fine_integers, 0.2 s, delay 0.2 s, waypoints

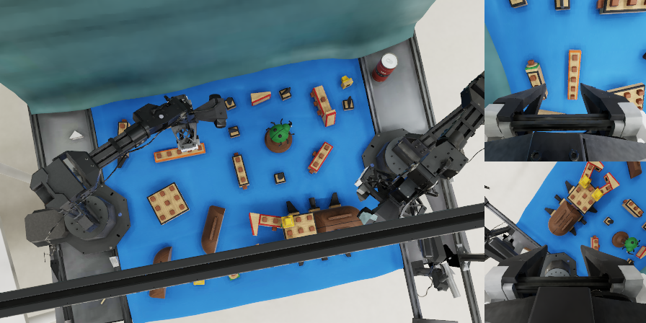R -134 -271 355, -11 19 -98, 75 66 4, 55. L 187 141 141, 3 -3 -100, -100 -3 -3, 56. Camera -193 47 1399, 20 -3 -98, -18 -98 0
-13443,-27080,35465,-12104,-26926,-1876,5499,18676,14064,14133,22555,-21846,619,5553

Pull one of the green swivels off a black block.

-13442,-27080,36063,-12069,-26799,-1932,5552,26659,18674,8133,23584,-20720,329,5462
